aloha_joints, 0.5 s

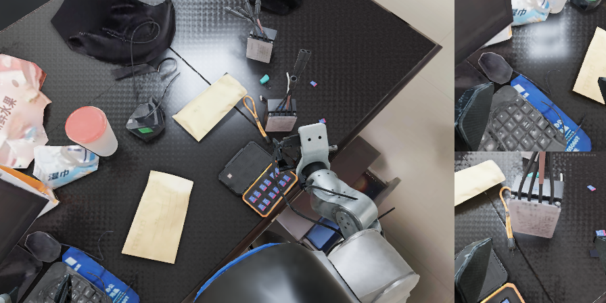R joints 16 -13 -17 -54 40 58 -30, 238 -256 94, 82 -31 -48, -35 -94 1, 82. L joints 1 48 50 -39 -1 82 -82, 230 277 164, 73 -35 -59, -37 -93 9, 82. Camera 85 13 722, 30 -19 -93, -54 -84 0
[0.010, 0.841, 0.870, -0.678, -0.023, 1.433, -1.425, 1.00, 0.275, -0.225, -0.291, -0.936, 0.705, 1.017, -0.522, 1.00]

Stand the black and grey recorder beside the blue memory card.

[0.010, 0.841, 0.870, -0.678, -0.023, 1.433, -1.425, 1.00, 0.230, -0.144, -0.113, -0.807, 0.524, 0.858, -0.595, 1.00]
